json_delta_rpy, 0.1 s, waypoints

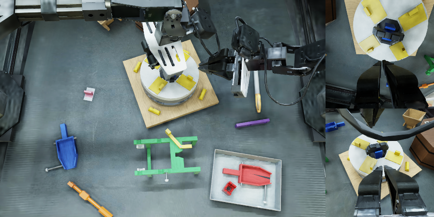R 70 -101 116, 17 89 -43, 98 -18 1, 1. L 70 20 136, 4 14 -99, -92 -38 -10, 1. Camera -247 -8 722, 33 1 -94, 0 -100 0

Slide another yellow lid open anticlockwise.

{"right": {"position": {"x": -0.7, "y": -2.7, "z": -5.7}, "rotation": {"roll": -0.9, "pitch": 0.1, "yaw": -0.2}, "grip": 0.03}, "left": {"position": {"x": -9.3, "y": -6.0, "z": -6.1}, "rotation": {"roll": 0.2, "pitch": 2.7, "yaw": -13.8}, "grip": 0.00}}
